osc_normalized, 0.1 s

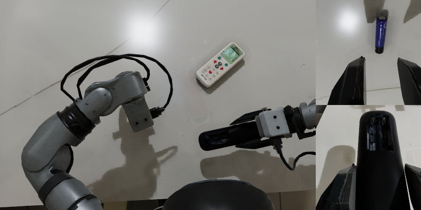R 184 -110 85, -13 83 -54, 99 17 2, 42. L 304 130 44, 24 10 -97, -35 94 1, 27. Camera 107 67 733, 22 -1 -97, -4 -100 0

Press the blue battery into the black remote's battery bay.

[0.000, 0.000, 0.000, 0.000, 0.000, 0.000, 1.00, 0.016, 0.006, -0.029, 0.003, -0.006, -0.006, 0.31]
